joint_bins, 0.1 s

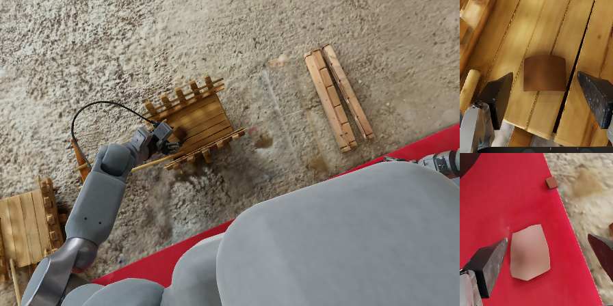R joints -92 5 -18 85 15 33 -15, 86 -407 107, 10 55 -83, 98 -18 0, 78. L joints 48 -51 17 -70 -14 11 35, 433 140 44, 28 -57 -77, -88 -47 3, 62. Camera 108 58 1191, 18 -6 -98, -31 -95 0

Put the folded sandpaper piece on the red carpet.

128 127 128 129 129 128 127 196 128 128 128 129 128 128 128 155
